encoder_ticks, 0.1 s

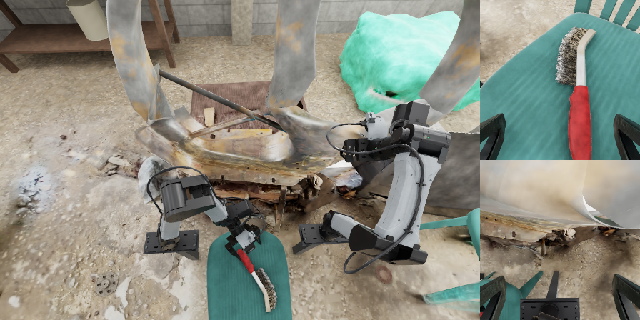R joints -22 63 92 -92 -11 -19, 188 -353 821, 48 1 -88, -1 -100 -1, 98. L joints -73 110 30 12 49 60, -41 3 474, -65 -45 -61, -58 81 2, 98. Camera -160 48 1379, 52 -3 -86, -5 -100 0
1801,2760,3092,996,1928,1834,98,1212,3303,2394,2184,2607,2732,98

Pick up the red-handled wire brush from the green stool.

1801,2760,3092,996,1928,1834,98,1196,3327,2386,2220,2651,2746,98
